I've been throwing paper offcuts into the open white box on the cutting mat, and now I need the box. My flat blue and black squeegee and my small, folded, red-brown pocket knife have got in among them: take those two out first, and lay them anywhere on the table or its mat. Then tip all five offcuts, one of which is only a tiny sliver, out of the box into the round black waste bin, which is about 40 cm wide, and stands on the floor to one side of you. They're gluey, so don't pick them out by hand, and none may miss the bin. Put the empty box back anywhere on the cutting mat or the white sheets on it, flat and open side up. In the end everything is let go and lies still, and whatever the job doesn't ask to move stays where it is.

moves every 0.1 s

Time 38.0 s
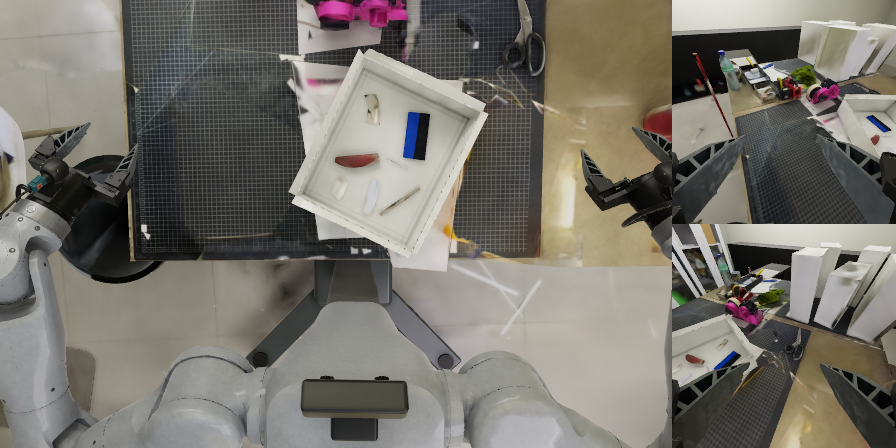C595 R599693268469559575592498539082e611658143 L403691269533556576592500460082e390669145

R493500506501496498484
R487500511502493497484
R468501522504484493491
R454501530506476490500
R439503531507470488500
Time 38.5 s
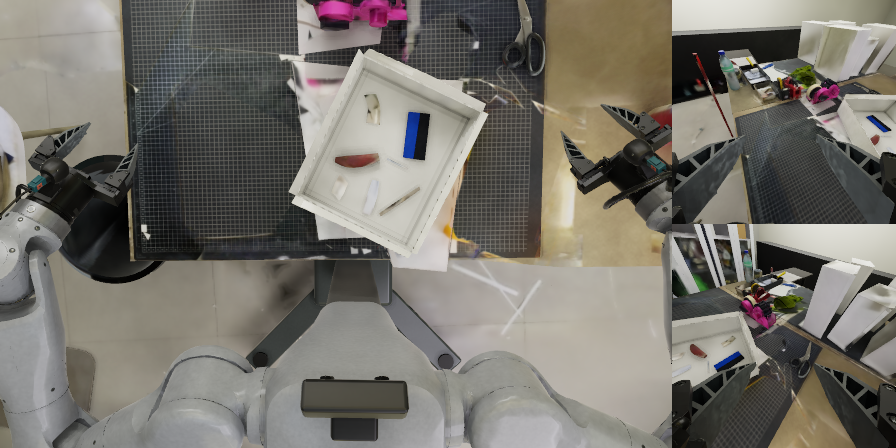C595 R585692278457557570578484561067e616655155 L403691269533556576592500460082e390669145

R434506528508468486500
R432510520507466485500
R433512514506466485500
R438515507505467484500
R441517502505466484500
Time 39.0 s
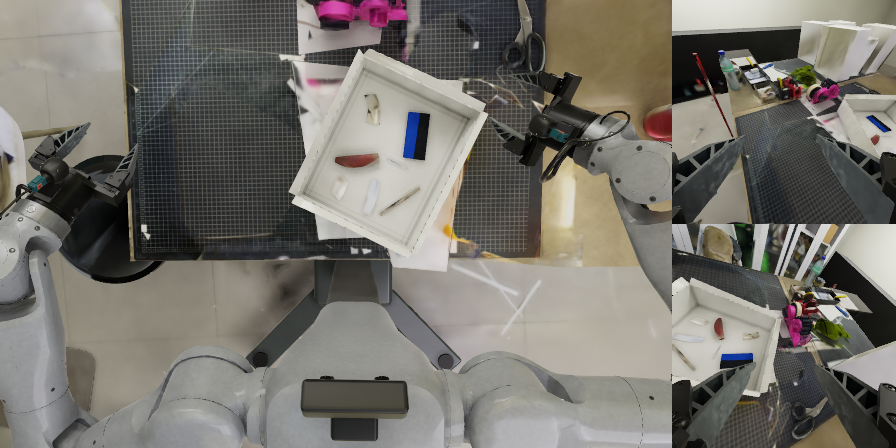C595 R554697285439564547524459588067e620650182 L403691269533556576592500460082e390669145

R447519497505467484500
R452521494505468483500
R459522490504467482500
R464522489504467482500
R472522489504469481500
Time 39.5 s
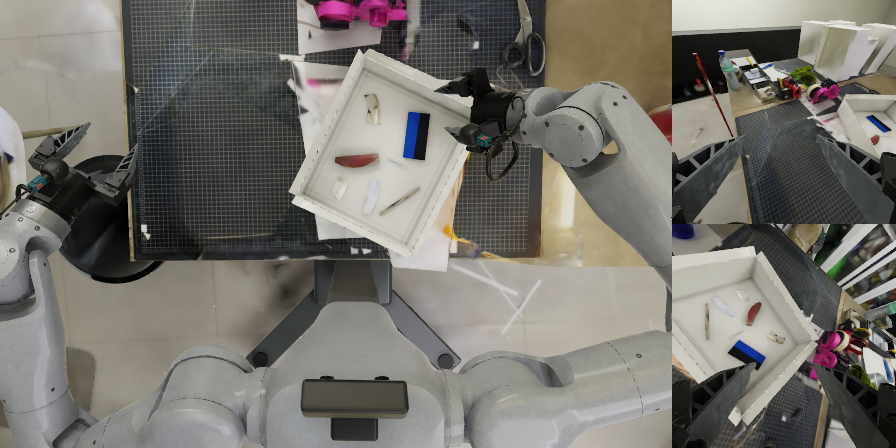C595 R535708281444581518460454579067e614646206 L403691269533556576592500460082e390669145

R477523488503469480500
R484522490503469480500
R489521492503469479500
R496518495503470478500
R500516497504471478500
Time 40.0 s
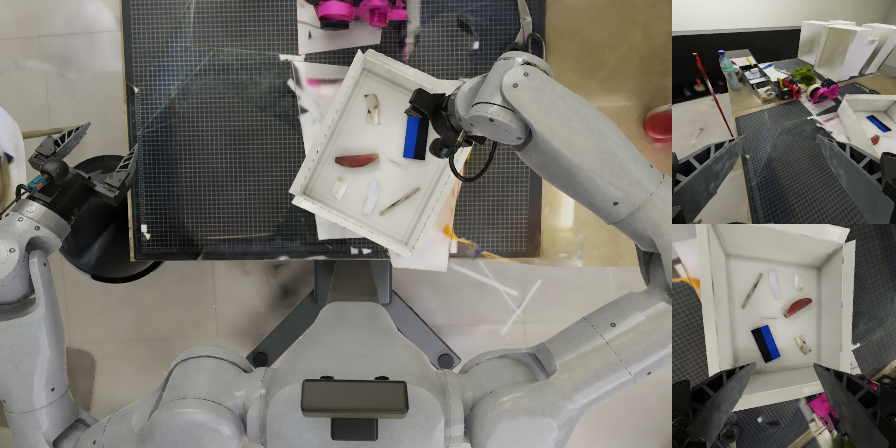C595 R531719277474597500412476541067e602642224 L403691269533556576592500460082e390669145

R504512501504474479500
R506509503503476480500
R504504504502483486500
R502502503501490491500
R502501502501496496500e492490505
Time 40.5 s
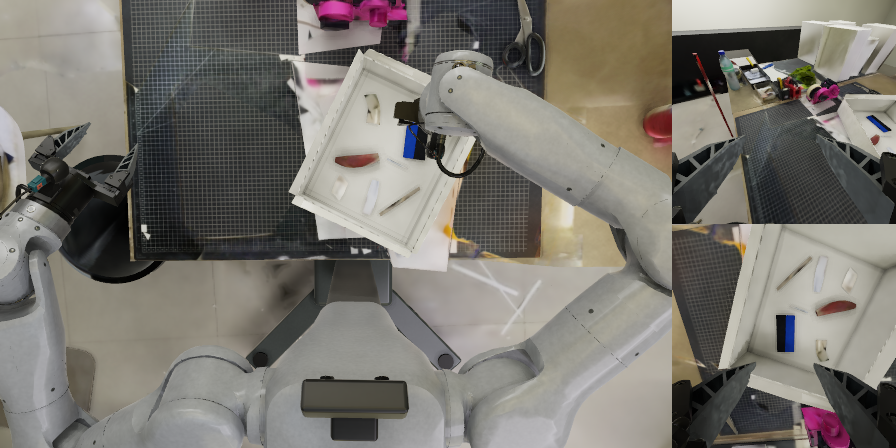C595 R533722278499600500401499512067e593639233 L403691269533556576592500460082e390669145

Re496492502
hold
hold
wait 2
R499511496
R498522492499499500500
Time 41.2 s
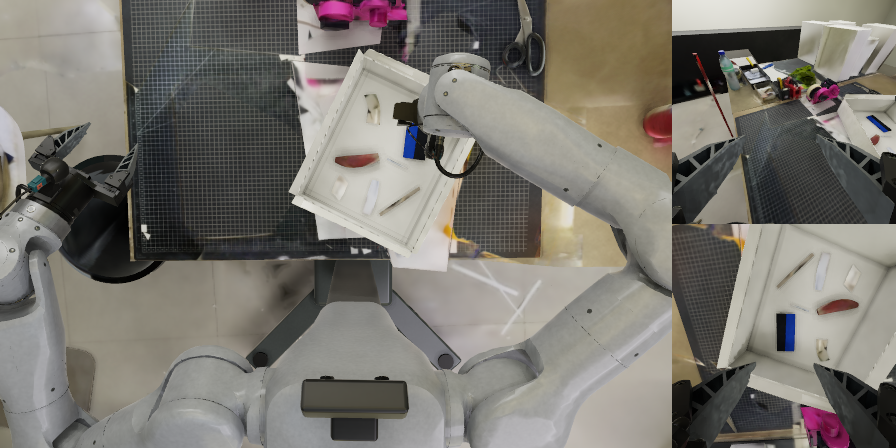C595 R533724278500600501401499511067e592639233 L403691269533556576592500460082e390669145

R498546489
R498563490
R500564490
R500555494
R500537498
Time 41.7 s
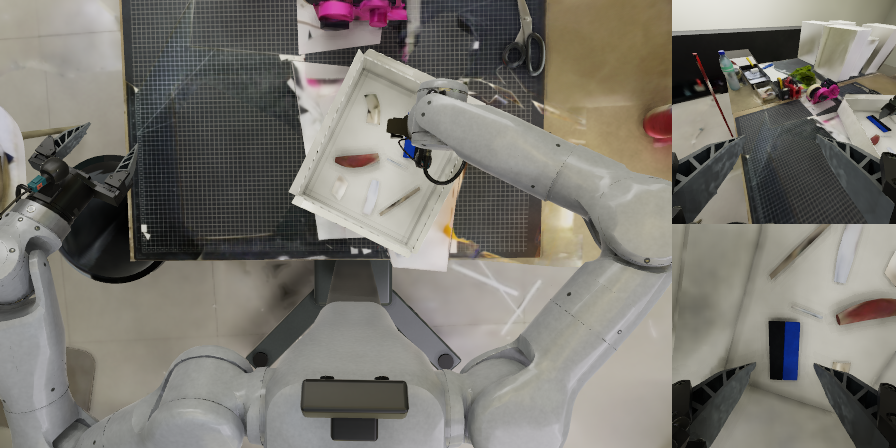C595 R532750275499600500401499510067e589649237 L403691269533556576592500460082e390669145

R501524497
R500510499
R501504499
hold
hold
R501503501500499499500
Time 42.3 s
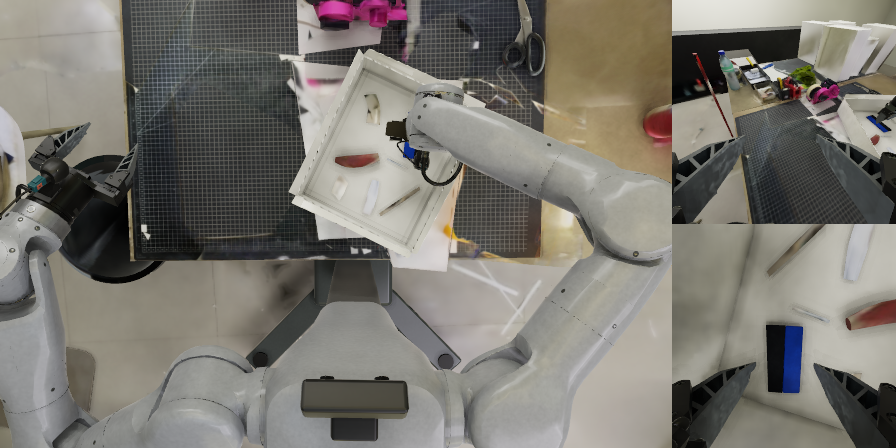C595 R532754275500600500401500510067e588652237 L403691269533556576592500460082e390669145

R501505501
R500506501
R501504501
R501504500
R500505500
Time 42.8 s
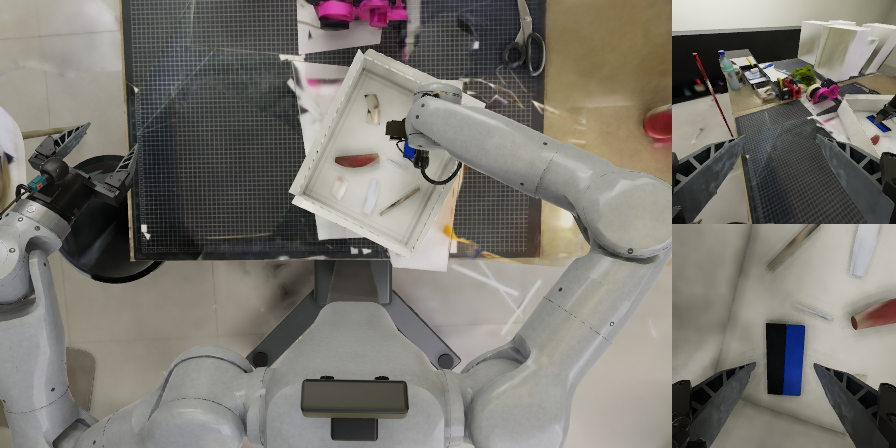C595 R533756275500600500400500510067e587652238 L403691269533556576592500460082e390669145

R500506500
R501505500
R501505500
R500505500
R500505500
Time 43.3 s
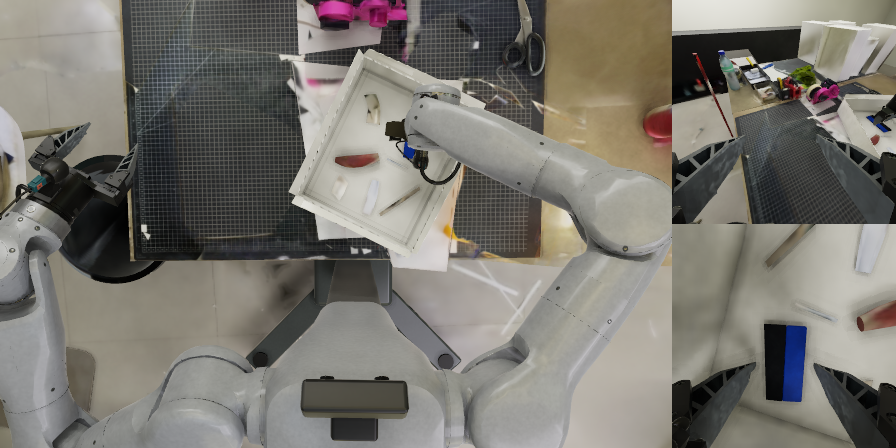C595 R532758275500600499400500510067e586654238 L403691269533556576592500460082e390669145

R500504500
R501504500
R501504500
R501504500
R500504500
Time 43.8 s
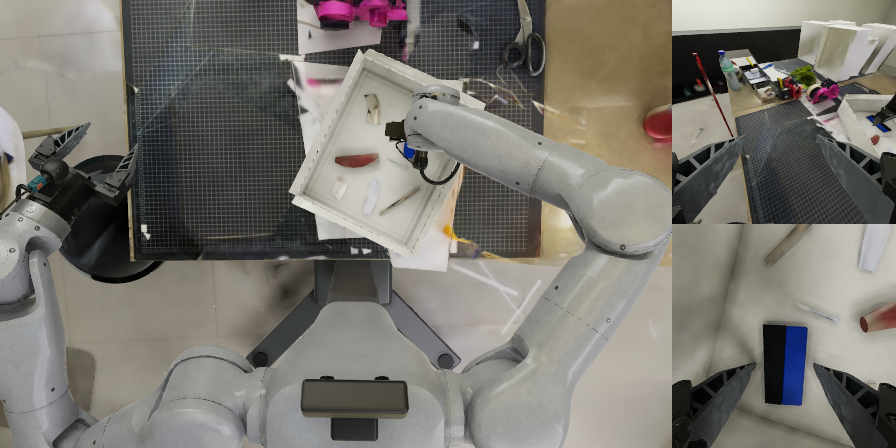C595 R532759275500600499400500509066e586654238 L403691269533556576592500460082e390669145

R500500500
hold
R501498499
R501497499
R501497500
hold
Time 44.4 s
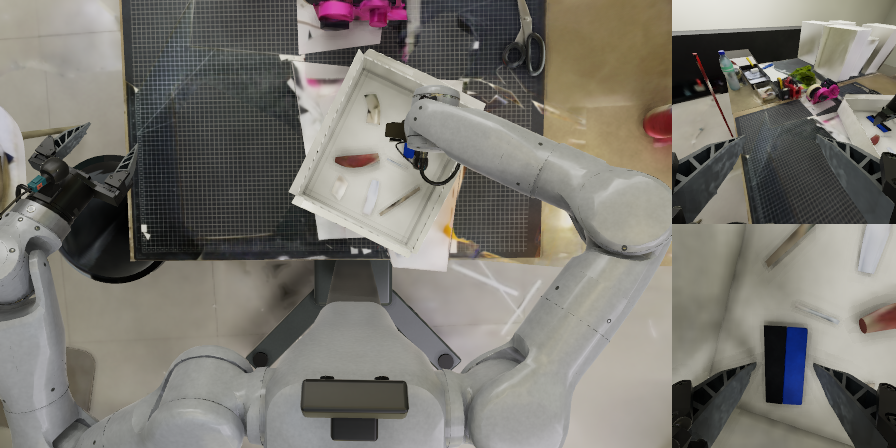C595 R533759275501600499400501509066e586654238 L403691269533556576592500460082e390669145

hold
hold
R500500500500500500460
R500501500500500500460
R500501500500500500460
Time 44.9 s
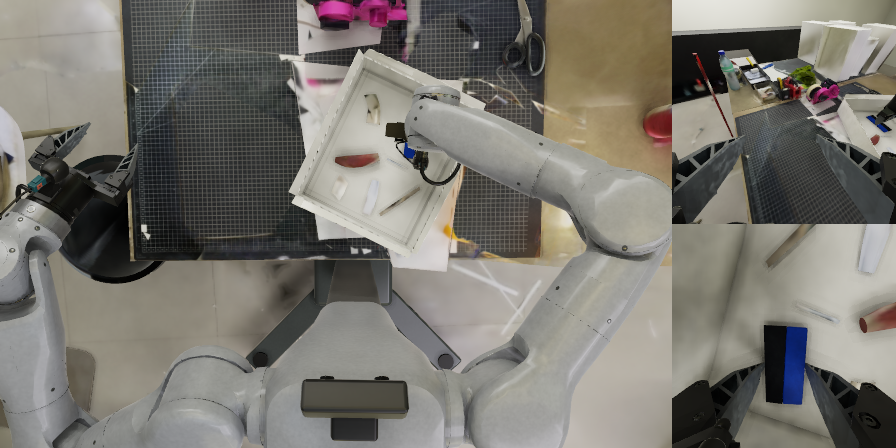C595 R533759275501600499400501509046e586654238 L403691269533556576592500460082e390669145

R500501500500500500460
R500501500500500500460
R500501500500500500460
hold
hold
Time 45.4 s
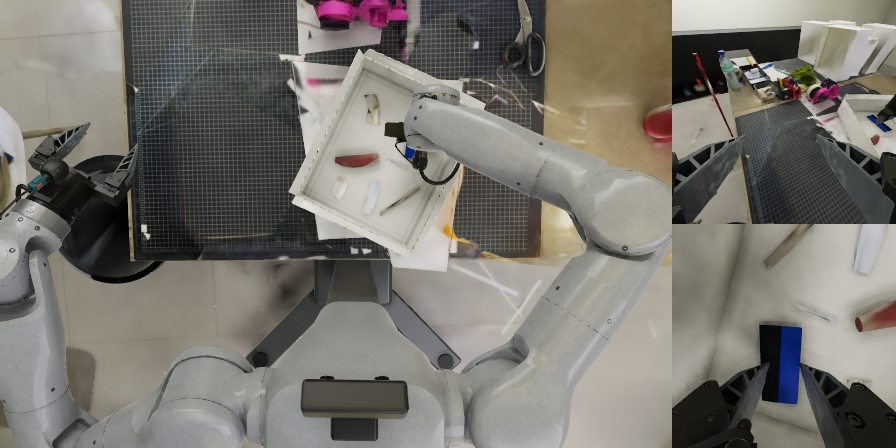C595 R532758275500600500400500509033e586654238 L403691269533556576592500460082e390669145

R502502499500500500466
R503503499500500499470
R503503499500500499471
R503503499500500499471
R504503499
R504503499
R504503499499500499538
R504503499499500499538
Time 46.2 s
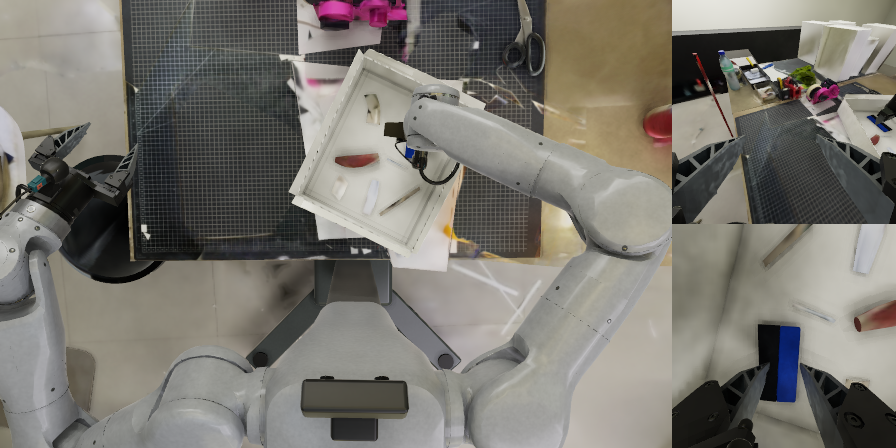C595 R532759275500600500400500509044e586654238 L403691269533556576592500460082e390669145

R503503499500501499531
R501501498500500500512
hold
hold
hold
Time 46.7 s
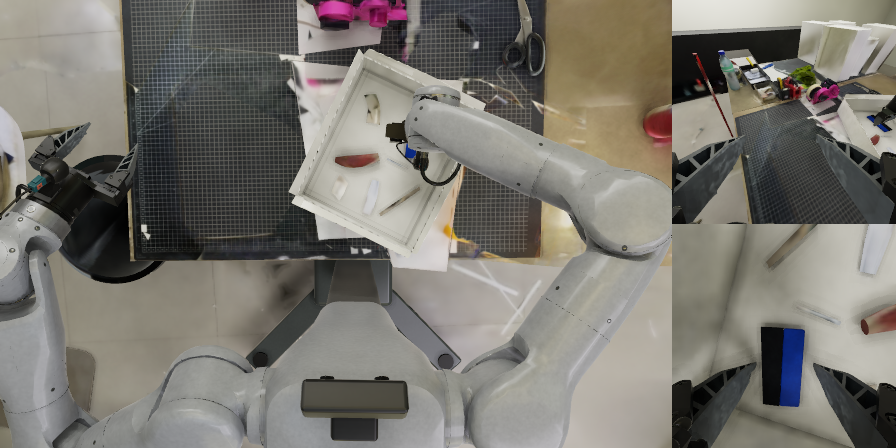C595 R533759275501600499400501509066e587654238 L403691269533556576592500460082e390669145

hold
R499494501
R499490501
R499487501
R500486500
R500491500
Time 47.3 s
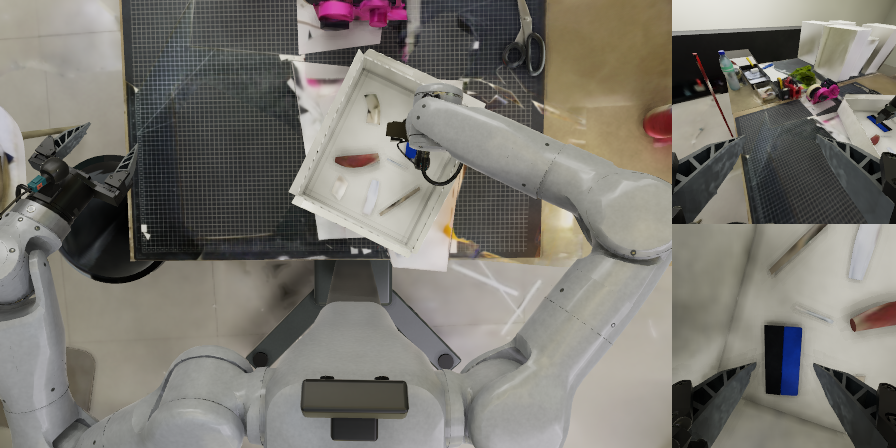C595 R533755275500600499400501509066e587652238 L403691269533556576592500460082e390669145

R500497501
R499499500
hold
R500502500
R501504500500501500500
R502505500
R501504500
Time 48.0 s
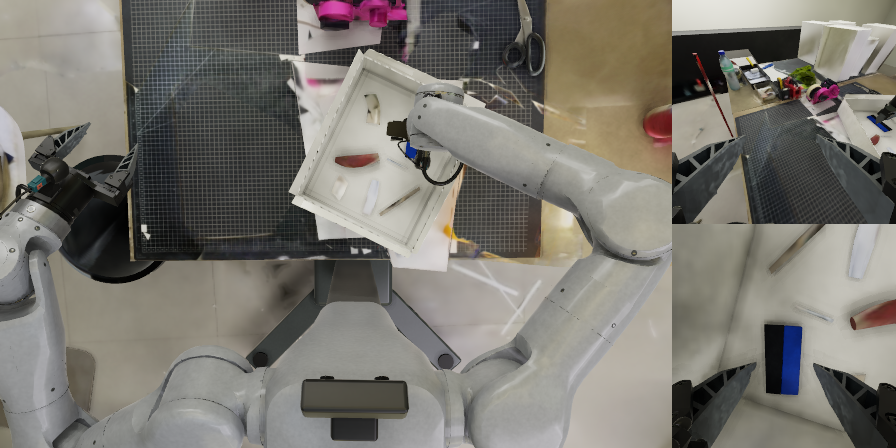C595 R533755275500600500400500510066e588652237 L403691269533556576592500460082e390669145

R501504500
R501506500
R501507500500501500500
R501505499
R501504499
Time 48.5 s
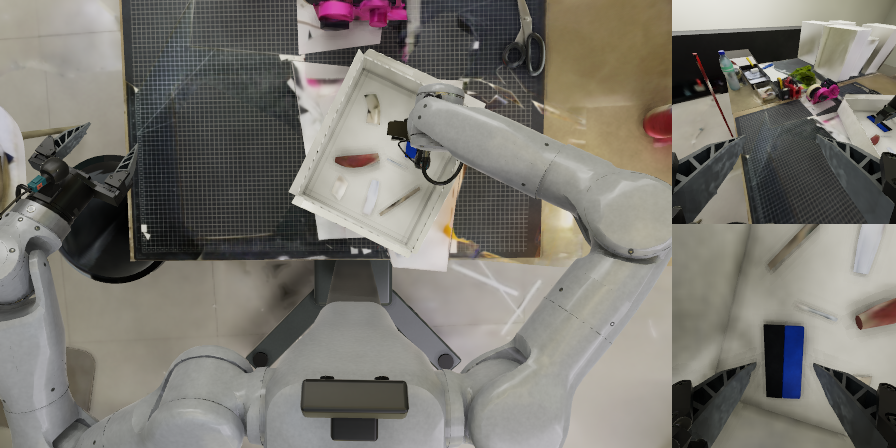C595 R533757275500600500401500511066e587653237 L403691269533556576592500460082e390669145

R500505499
R500506499
R500505499
R500504500
R500504500
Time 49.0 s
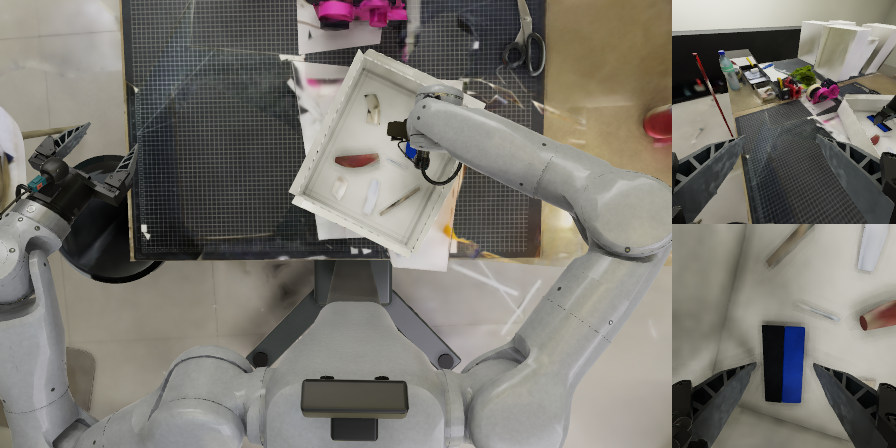C595 R533759275500600500401500511066e587654238 L403691269533556576592500460082e390669145

R500505499
R501505499
R501504499
R501504500
R500500500
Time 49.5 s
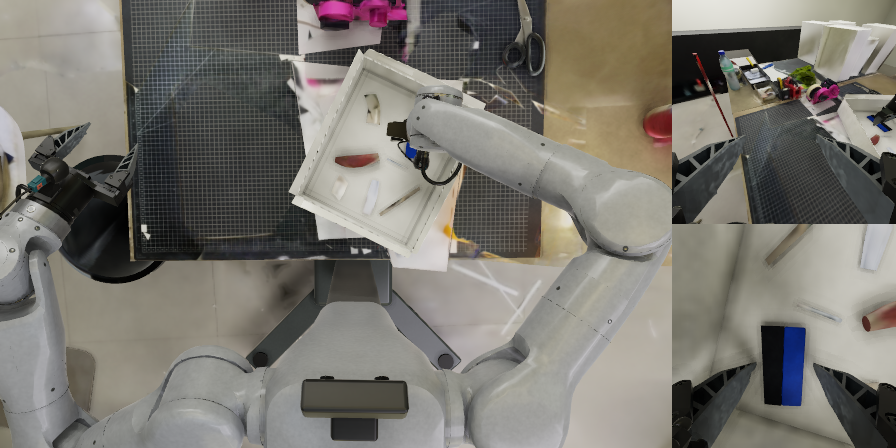C595 R533760275500600500401500511066e587654238 L403691269533556576592500460082e390669145

hold
R500500500
hold
R500500500500500500460
R500501500500500500460
R500501499500500500460
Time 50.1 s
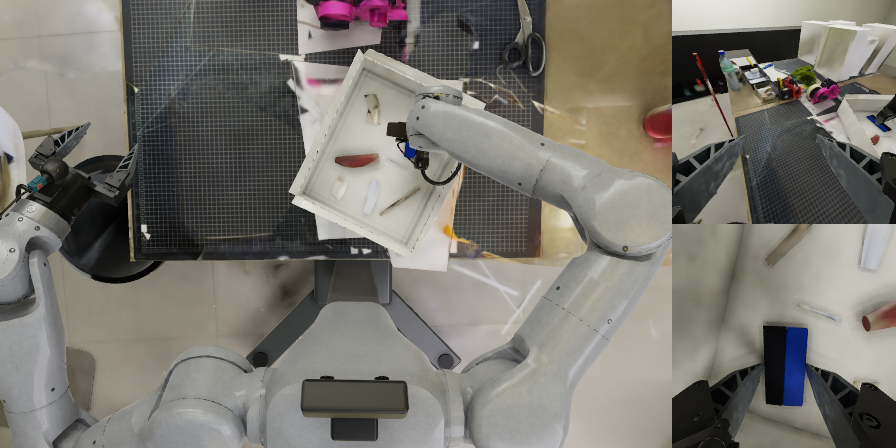C595 R533760275500600500401500511046e587654238 L403691269533556576592500460082e390669145

R500501499500500500460
R500501499500500500460
R500501499500500500460
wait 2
R500495500
R500489500
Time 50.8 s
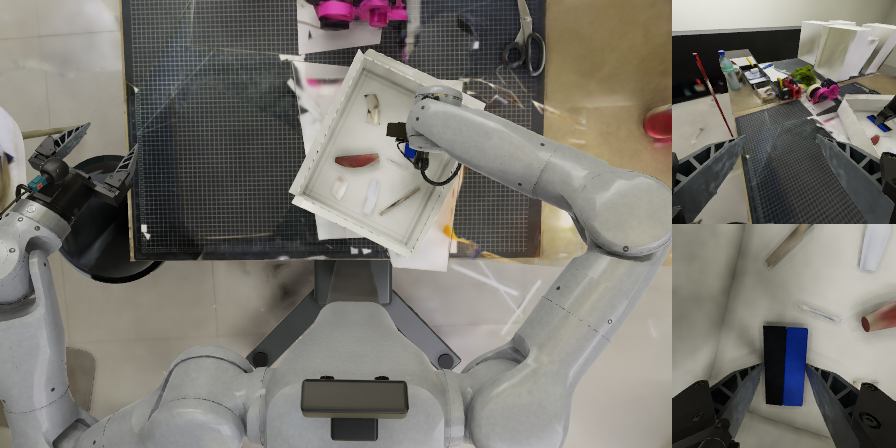C595 R533759275500600499401500511046e588653237 L403691269533556576592500460082e390669145

R500467500
R500448501
R508435498
R517431491
R536450477
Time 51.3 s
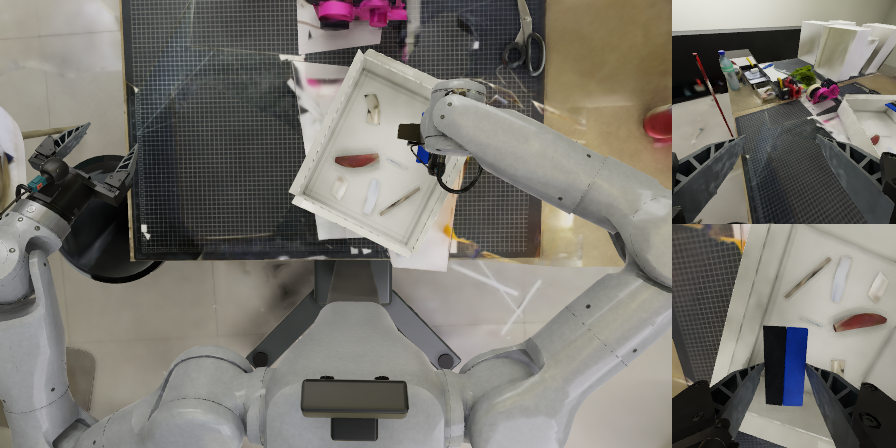C595 R538734270501600499401501510046e597643229 L403691269533556576592500460082e390669145

R550470466
R560488455
R560495454
R556512456
R552525458
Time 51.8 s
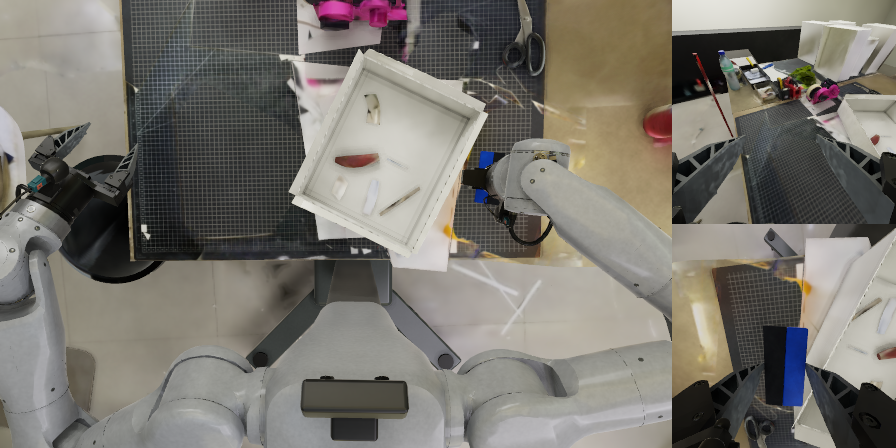C595 R566732250501600501400501509046e616646200 L403691269533556576592500460082e390669145

R534546468499502502490
R518560481499502502490
R508555488497501500490
R503543492497501499490
R500529497
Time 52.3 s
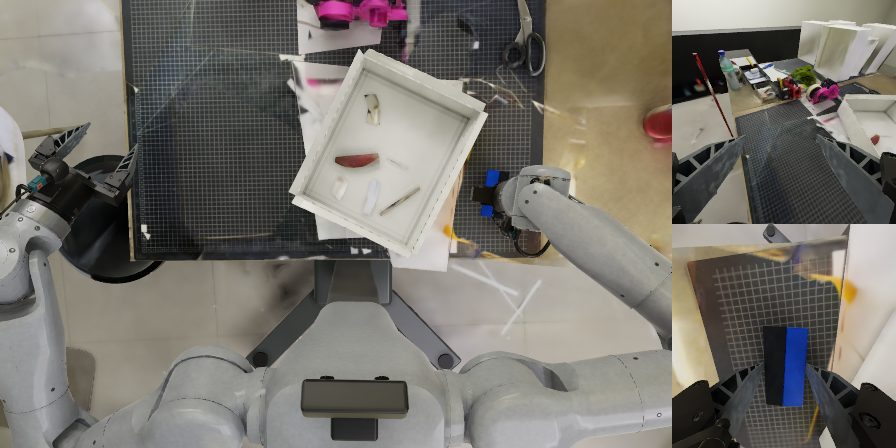C595 R573755244500600500401500511046e618651194 L403691269533556576592500460082e390669145

R500522497
R500514499
R501509499
R501504500
hold
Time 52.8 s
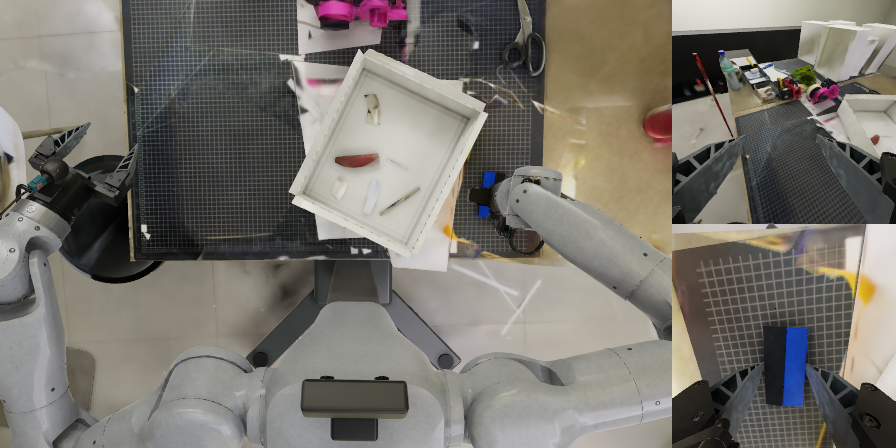C595 R573760243500600499401500511046e617651198 L403691269533556576592500460082e390669145

hold
hold
R500500500500500500516
R500500500500500500516
R500500500500500500514
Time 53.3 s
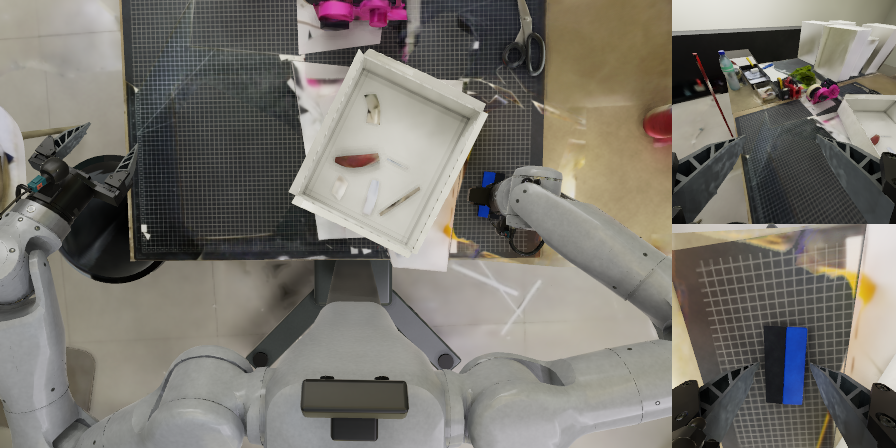C595 R573760243500600499401500511060e617651198 L403691269533556576592500460082e390669145

hold
hold
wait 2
R500495500500501501500
R500490500500502501500
R500468501499508502500
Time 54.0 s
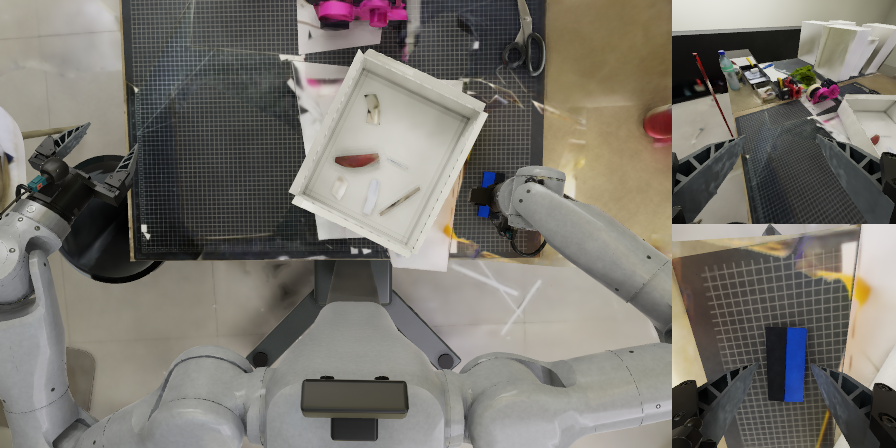C595 R573757242499600498401500514061e618651196 L403691269533556576592500460082e390669145

R499450501498512503500
R490434508498518505500
R482428510497523506500
R459447519498526506500
R438471523497528506500
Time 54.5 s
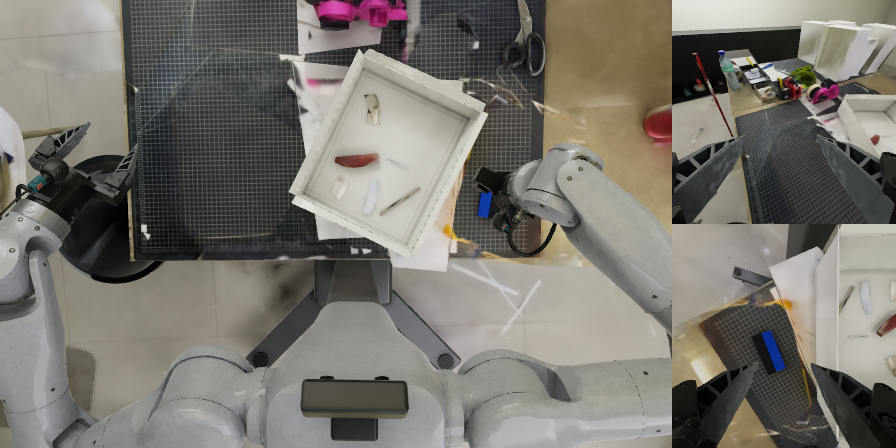C595 R561730245487599492416493554061e618647194 L403691269533556576592500460082e390669145

R427489521494526506500
R425496521494525506500
R424500519494524505500
R424501519494524505500
R423503518494524506500
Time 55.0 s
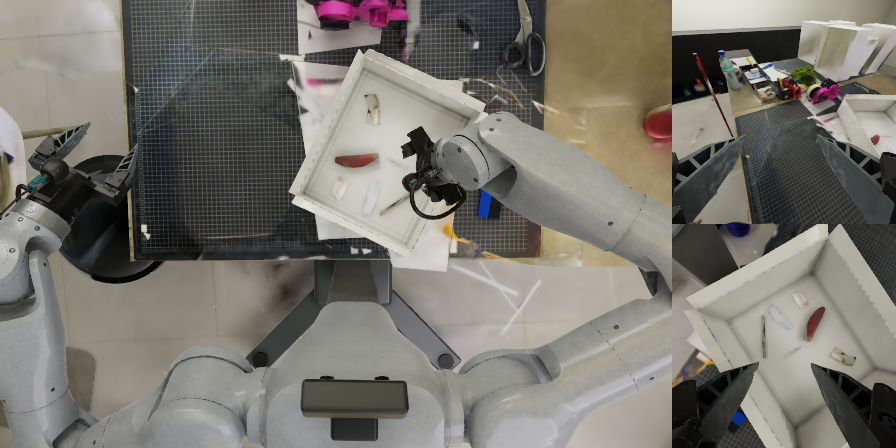C595 R523728257471596493454493588061e604644221 L403691269533556576592500460082e390669145

R423506517493525507500
R438528512494523506500
R453550508494521506500
R476557498494514504500
R491553494496508502500
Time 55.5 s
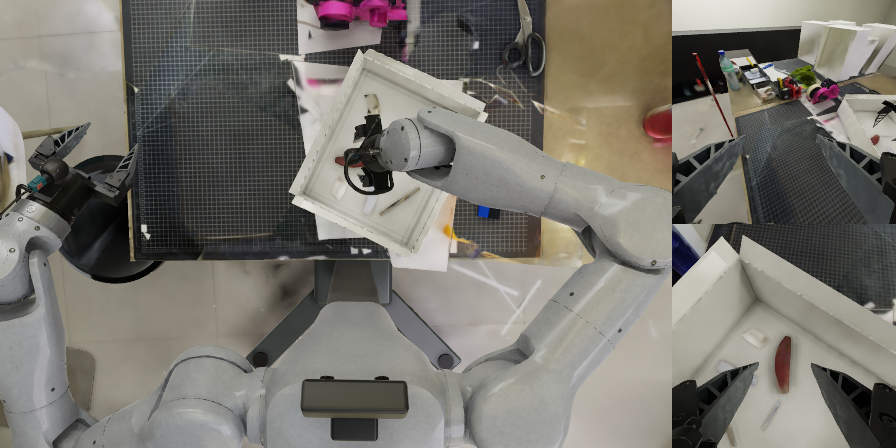C595 R500745263461592498489497599061e592658234 L403691269533556576592500460082e390669145

R498536495497505501500
R500523495497503501500
R499509499
R500503499
hold
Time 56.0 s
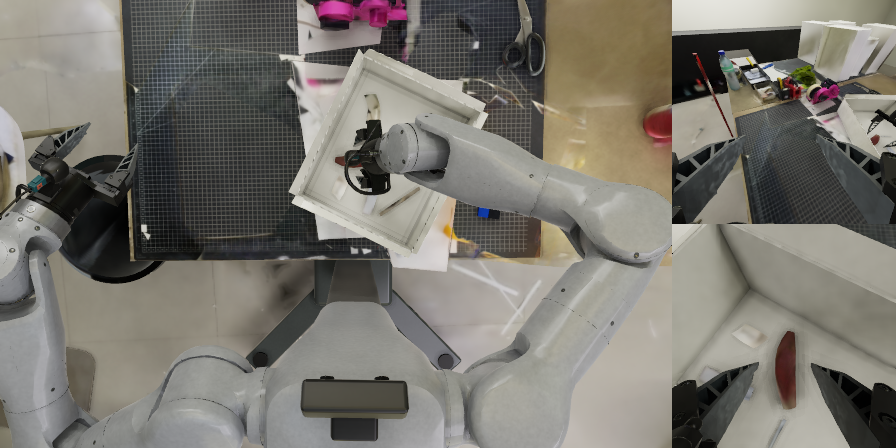C595 R500754262460591497492500600061e591664234 L403691269533556576592500460082e390669145

hold
R499502500500500500490
R499504501500501500490
R500506501499501500494
R500508501
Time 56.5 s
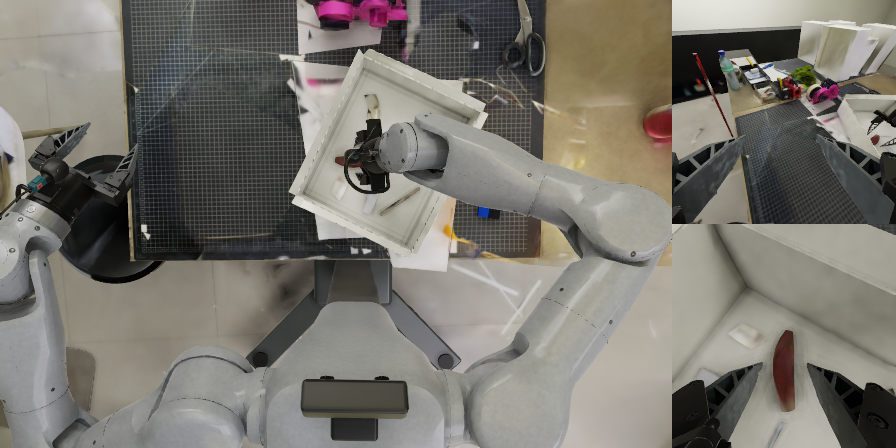C595 R500755263460591498493500600051e590665234 L403691269533556576592500460082e390669145

R500508500
R500509499
R500507499
R500506499
R500503500
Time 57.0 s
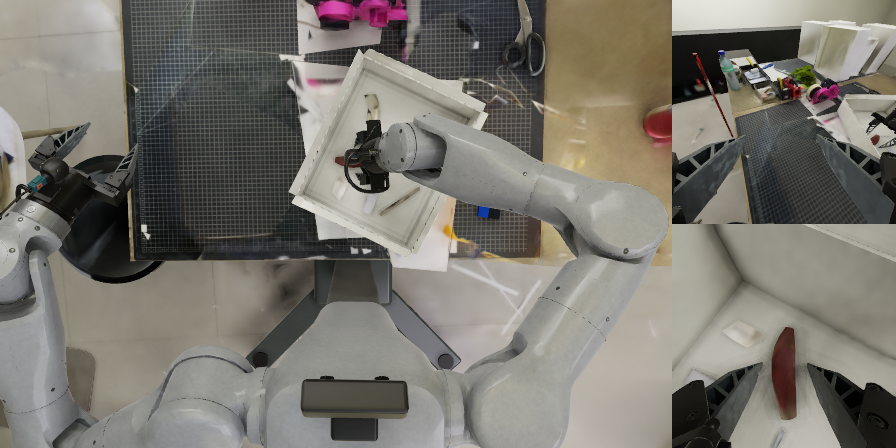C595 R500759263460591497494500600051e589666234 L403691269533556576592500460082e390669145

hold
hold
hold
hold
R500500500500500501460
R500500500500500501460
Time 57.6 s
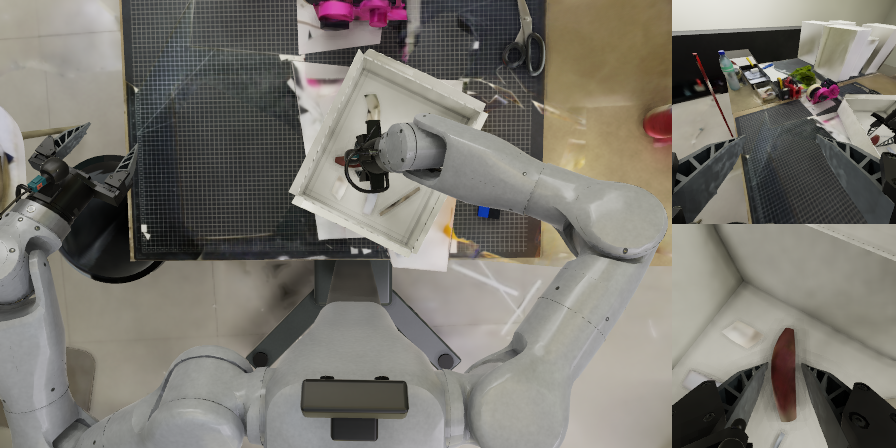C595 R500759263459591497493500600032e589666234 L403691269533556576592500460082e390669145

R501500500500500500463
R500500500500500500475
R500500500500500500475
R500500500500500500475
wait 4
R500494500
R500488500
